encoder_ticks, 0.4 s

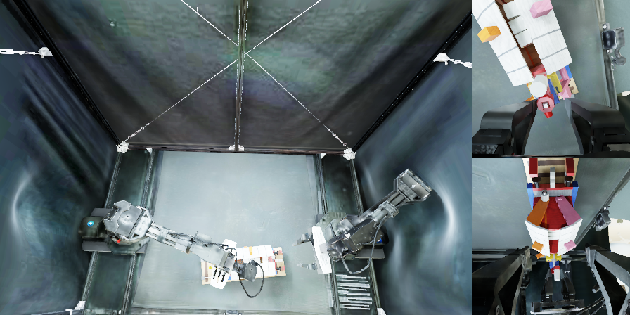R joints 38 -42 47 -20 56 -141, -106 -232 219, -8 55 -83, -99 -12 1, 61. L joints -19 19 -19 -1 87 -4, -147 41 197, -1 -1 -100, -96 28 1, 33. Camera -229 15 1235, 45 -1 -89, 2 -100 2
2479,1572,2582,1823,2684,441,61,1835,2269,1832,2042,3042,2006,33

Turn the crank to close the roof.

2479,1572,2582,1822,2684,441,62,1846,2278,1822,2046,3044,1955,34
